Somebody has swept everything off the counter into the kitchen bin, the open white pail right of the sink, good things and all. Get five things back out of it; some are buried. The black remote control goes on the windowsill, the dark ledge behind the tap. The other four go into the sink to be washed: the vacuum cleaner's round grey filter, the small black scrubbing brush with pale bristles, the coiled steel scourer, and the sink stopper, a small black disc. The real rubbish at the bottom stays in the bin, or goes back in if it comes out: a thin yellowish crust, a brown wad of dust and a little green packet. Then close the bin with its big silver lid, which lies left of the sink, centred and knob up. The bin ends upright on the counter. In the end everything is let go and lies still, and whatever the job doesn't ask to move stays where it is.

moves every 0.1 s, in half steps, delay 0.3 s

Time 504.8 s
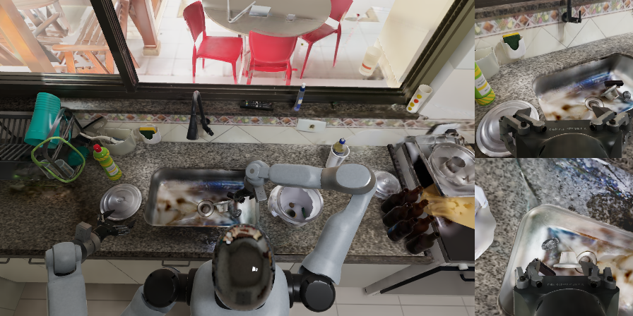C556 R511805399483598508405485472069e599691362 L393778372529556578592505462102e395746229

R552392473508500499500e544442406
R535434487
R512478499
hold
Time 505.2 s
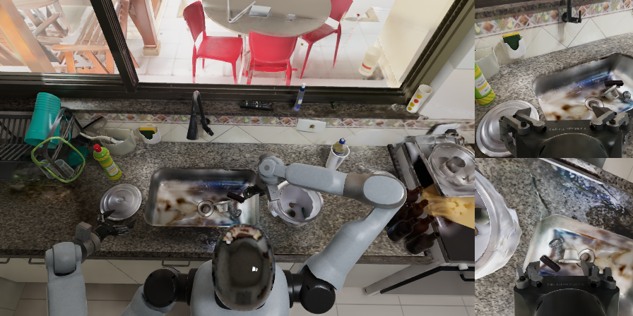C556 R523781392483598512405487471069e611678345 L393778372529556578592505462102e395746229

hold
hold
hold
R530500501500490496490
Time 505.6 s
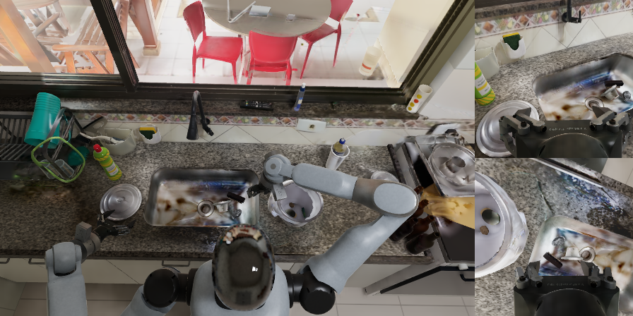C556 R526776391483598514405488471069e614675338 L393778372529556578592505462102e395746229

R560500501499480494490
R575498503499480494492
R540502500498488498500
R573494506501486490500e342334400
R597492509503482488500e380392416
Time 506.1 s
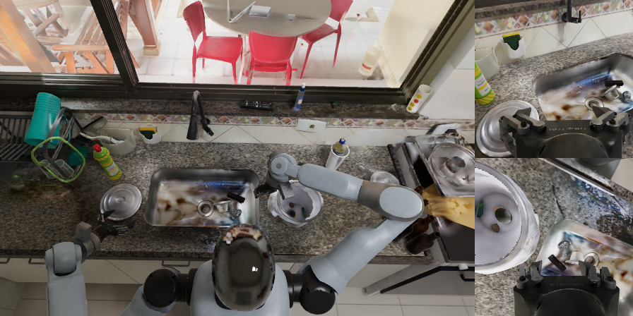C556 R532776391484598512408489462061e615674334 L393778372529556578592505462102e395746229

R603492507503480488500e435444442
R589496506501482490500
R575500505499480492500
R569506504499478494500e517504488
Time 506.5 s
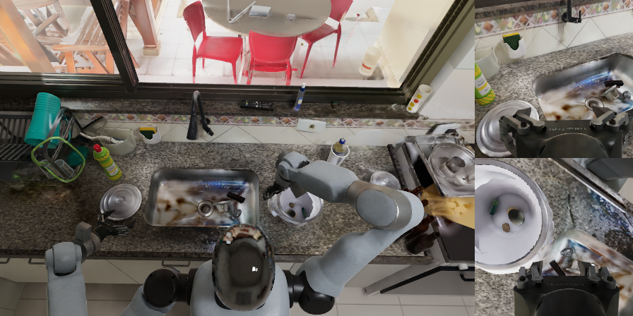C556 R543777390486599510414493449060e596652321 L393778372529556578592505462102e395746229

R569508504501480494500
R564520502500482496500
R556532503500482496500e493500509
R546548502500484496500e464490523
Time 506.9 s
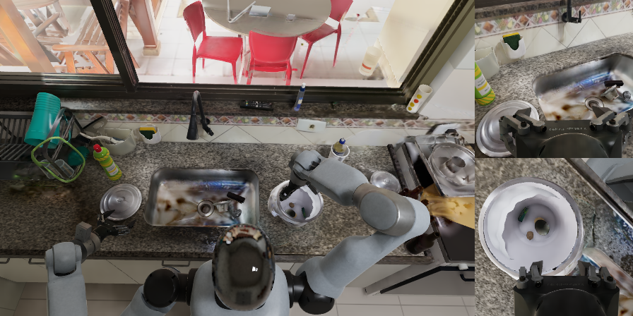C556 R557777391491599508422498437060e596651317 L393778372529556578592505462102e395746229

R544556500499486494500
R528568496498490498500
R514572497498494500500e473510553
R504574496e463510558
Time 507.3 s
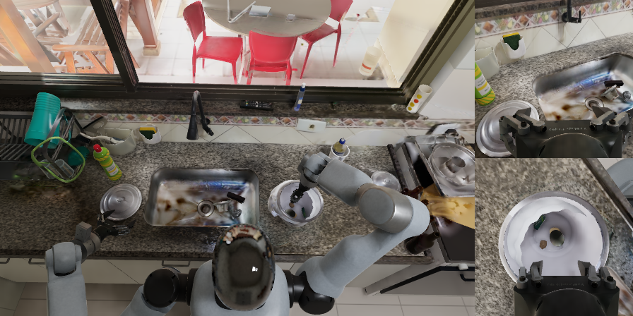C556 R570785392494599508433502426060e596652320 L393778372529556578592505462102e395746229

R504572496
R495568494
R493558495
R492546497
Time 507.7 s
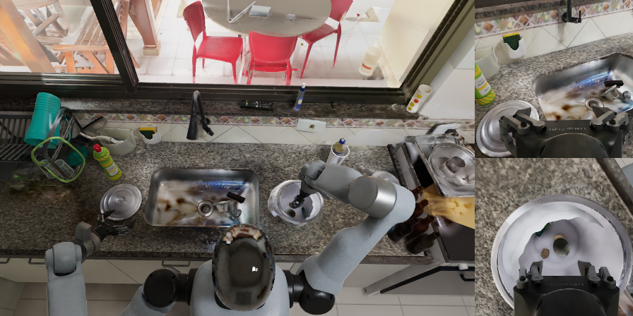C556 R573797392494599508436502424060e593654328 L393778372529556578592505462102e395746229

R494526499
R494520501
R496520502
R496522500
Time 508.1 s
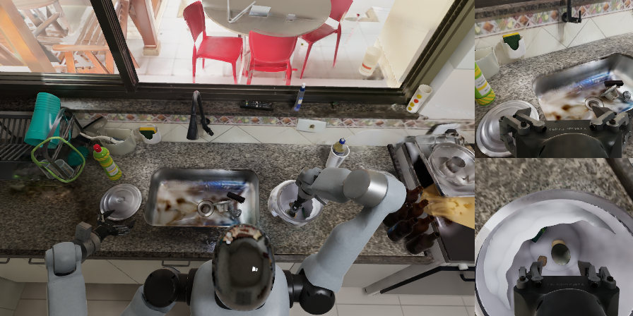C556 R573809391494600507435502424060e593660337 L393778372529556578592505462102e395746229

R496518502
R496514502
R496512504
R496512504
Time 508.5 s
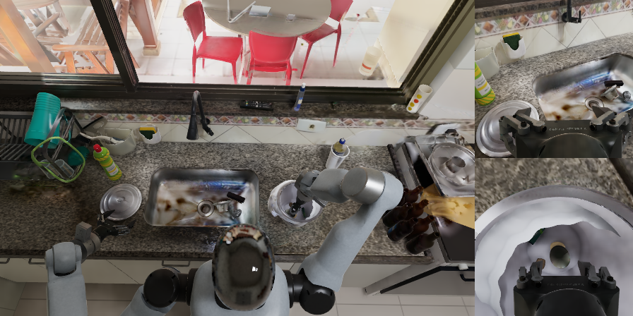C556 R572813391494600507436501424060e594662340 L393778372529556578592505462102e395746229

R496512504
R496512502
R496506502
R496502502
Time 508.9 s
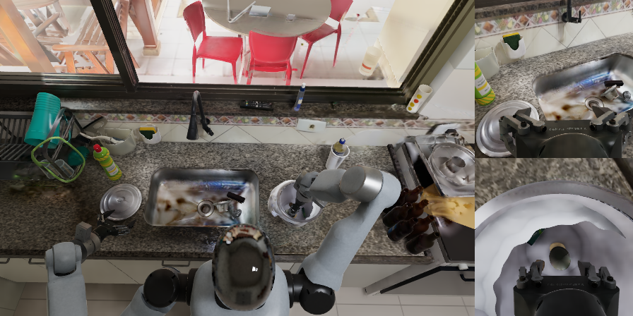C556 R572816391494600507436501424060e594663342 L393778372529556578592505462102e395746229

R496500504e510504499
R498500504e510504499
hold
hold
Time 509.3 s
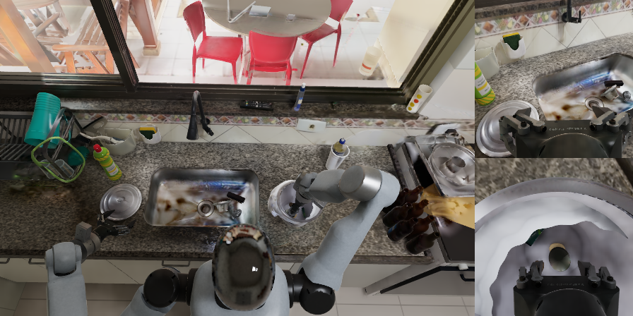C556 R572817391494600507436501424060e594664343 L393778372529556578592505462102e395746229

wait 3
R494514503
R490528505
R490532505
R494518503
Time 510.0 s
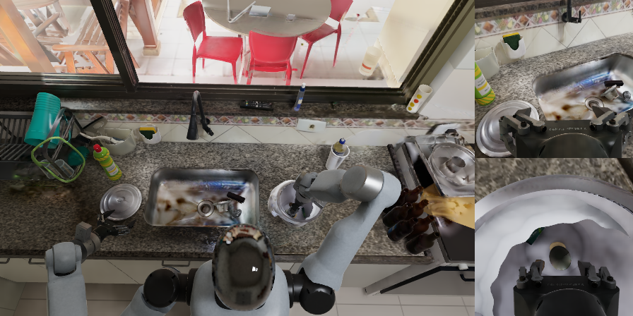C556 R571818392494600507436502424060e595665343 L393778372529556578592505462102e395746229

R496514502
R496514502
R498516500
R498514502
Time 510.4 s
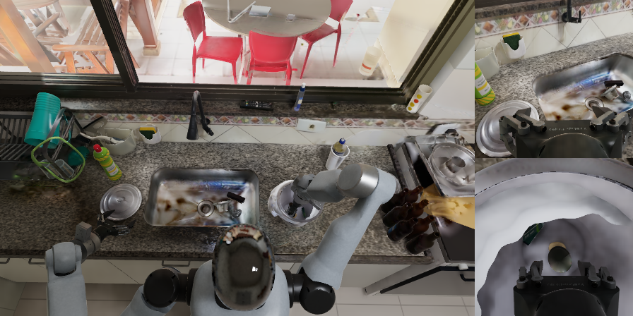C556 R570822392494600507436501424060e594668347 L393778372529556578592505462102e395746229

R498512502
R498512502
R498512502
R498508502
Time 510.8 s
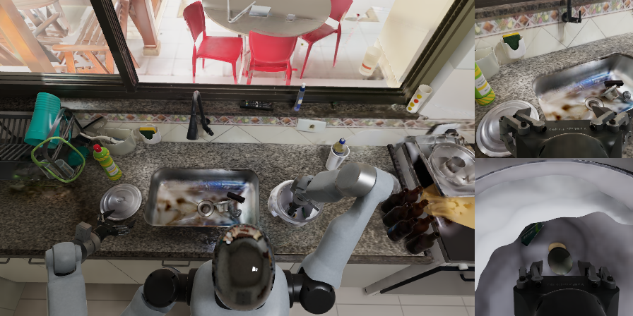C556 R570825392494600507436501424060e594670349 L393778372529556578592505462102e395746229

R498504502
hold
hold
hold
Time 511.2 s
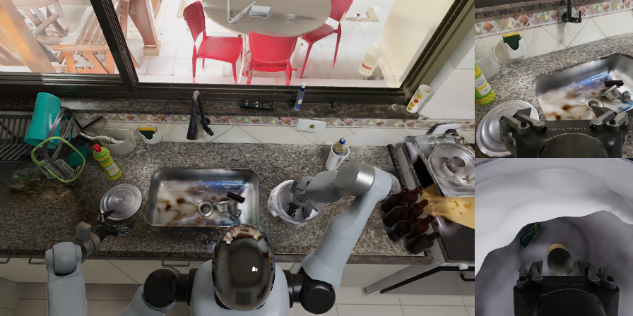C556 R570827392494600507436501424060e594672351 L393778372529556578592505462102e395746229

R498500500502500500460
R498500500502500500460
R500500498500500500460
R502500500500500498460
R502500498500500498460
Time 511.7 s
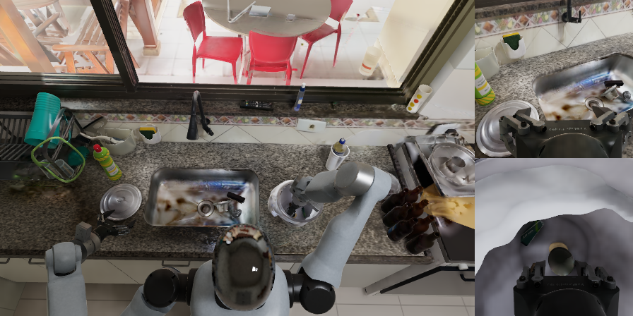C556 R569827393494600507435502424047e594672351 L393778372529556578592505462102e395746229

R502500498500500500460
hold
hold
hold
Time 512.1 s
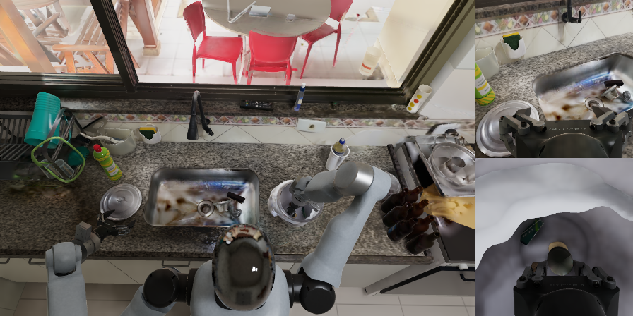C556 R569827393494600508436502424043e594672351 L393778372529556578592505462102e395746229

hold
R500488498
R500476500
R500440504
R502410504
R499390508
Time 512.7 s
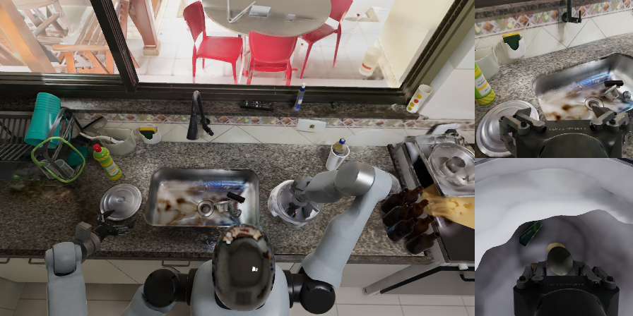C556 R569826392494600507436502424043e594670349 L393778372529556578592505462102e395746229

R497386506
R490386505
R488384503
R484384501e457446422
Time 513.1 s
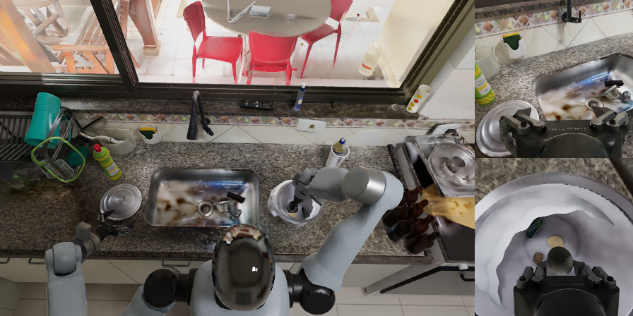C556 R569808392494600506435501424043e593660338 L393778372529556578592505462102e395746229

R484384503e449450422
R497428508
R503474510
hold
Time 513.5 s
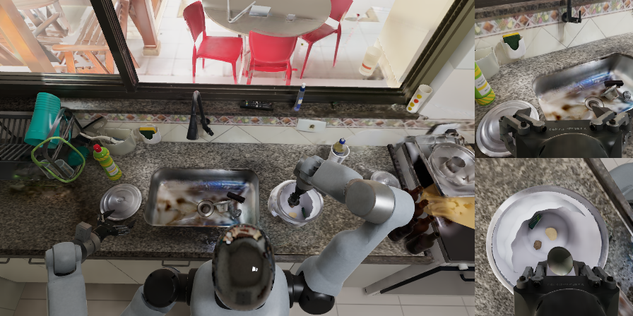C556 R566786390493600506436500423043e589650323 L393778372529556578592505462102e395746229

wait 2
R470498505500498500490
R442498507502494502490
R426498509504490502490
R426498507504492502490
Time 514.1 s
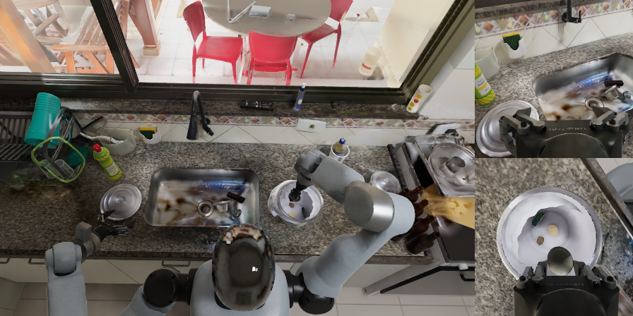C556 R565780391494600507435502424043e585647318 L393778372529556578592505462102e395746229

R426500505502492502490
R428500504502490502490
R428500508504492502490e490504519
R426500509504492502490e494506521
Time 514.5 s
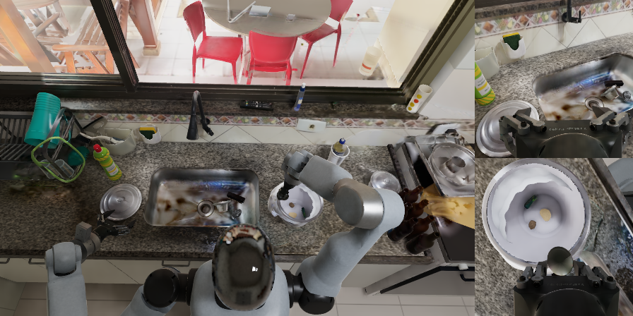C556 R551780393492599509439503421043e580646320 L393778372529556578592505462102e395746229

R424502507504490504490
R426504509504490504490
R426506509504492504490
R426510509504492504490e491514533
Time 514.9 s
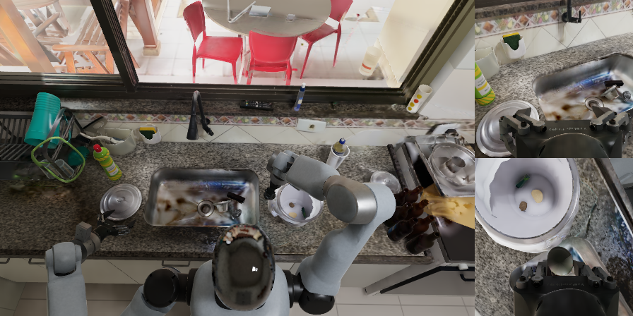C556 R537780394491599511443504418043e576647324 L393778372529556578592505462102e395746229

R426514507504490502490e500518540
R426516505502490504490
R428518506502490504490
R428522508504492504490
